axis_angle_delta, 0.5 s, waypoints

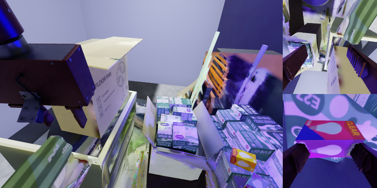R 459 -671 273, 5 -28 -96, 98 21 -1, 53. L 355 161 589, 26 -2 -97, 7 100 0, 68. Base. Camera 135 -1 781, 86 0 -51, 0 -100 0

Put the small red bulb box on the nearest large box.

right position: 0.0 0.0 -0.2; rotation: -0.24 -0.96 0.14 0.3; gripper: 8.2
left position: 0.0 0.0 0.0; gripper: 6.8
base: 0.0 0.0 0.0
